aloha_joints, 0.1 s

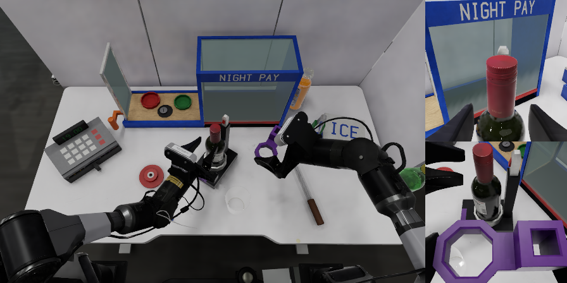R joints 12 73 -58 41 51 -64, 290 -134 278, 41 64 -65, 83 -55 -1, 88. L joints -55 92 -35 -33 -48 20, 319 22 216, 85 -49 -17, -50 -87 1, 45. Camera -4 -9 855, 47 2 -88, 2 -100 -1
[-0.956, 1.600, -0.608, -0.574, -0.831, 0.348, 0.45, 0.213, 1.272, -1.019, 0.718, 0.888, -1.108, 0.88]

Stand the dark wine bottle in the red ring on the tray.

[-0.912, 1.695, -0.717, -0.525, -0.804, 0.324, 0.46, 0.213, 1.272, -1.019, 0.718, 0.888, -1.108, 0.81]
